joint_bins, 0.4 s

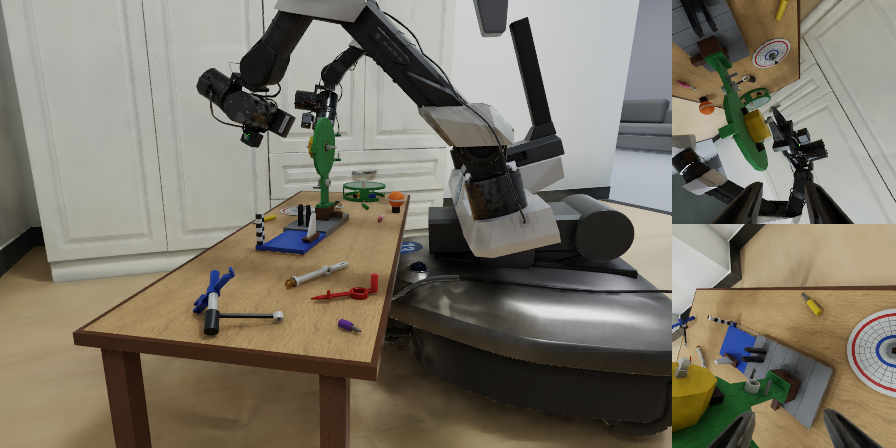R joints 11 115 -90 39 31 -5, 392 -167 489, 1 59 -81, 30 -77 -56, 47. L joints -11 117 -85 8 -76 -97, 412 103 582, -3 -99 -15, 90 -9 42, 30. Camera 76 1048 600, 21 -95 -25, -98 -21 0

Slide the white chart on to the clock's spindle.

111 124 191 43 125 83 98 128 128 128 128 128 128 81
